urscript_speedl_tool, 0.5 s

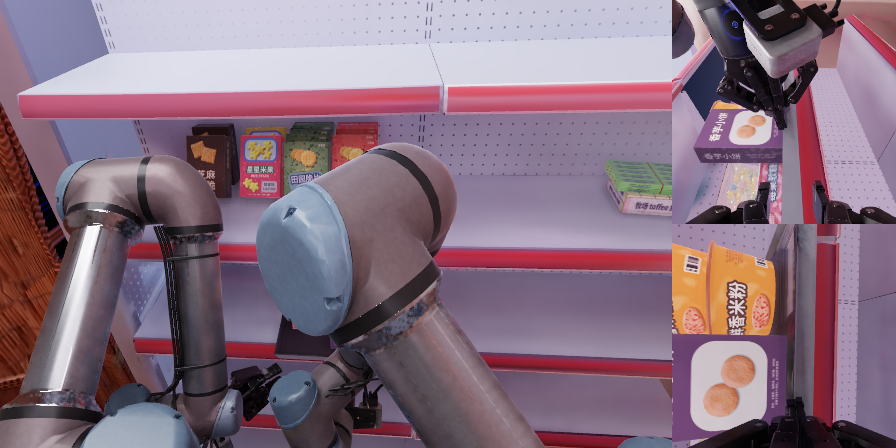R -27 766 628, 9 26 96, -2 97 -26, 0. L -166 777 605, 81 -1 58, 0 100 1, 37. Camera 790, -3 55 84, 100 5 0

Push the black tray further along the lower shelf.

speedl(in_tool([0.000, -0.013, 0.044, 0.00, 0.00, 0.00]), a=5) # right
rq_move(255) # right
speedl(in_tool([0.000, 0.000, 0.000, 0.00, 0.00, 0.00]), a=5) # left
rq_move(148) # left
